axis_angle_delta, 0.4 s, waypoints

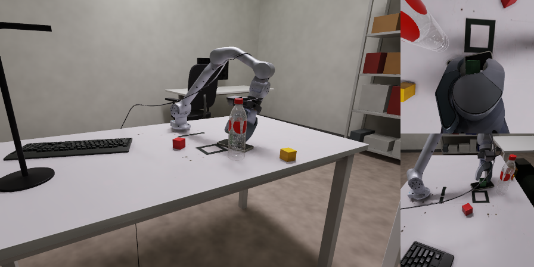R 388 76 45, 3 -50 -87, -100 -5 0, 55. Camera 1114 -517 334, -83 48 -28, 50 87 0

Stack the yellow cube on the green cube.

position: 0.4 0.0 2.1; rotation: -0.43 0.90 -0.05 0.4; gripper: 7.2
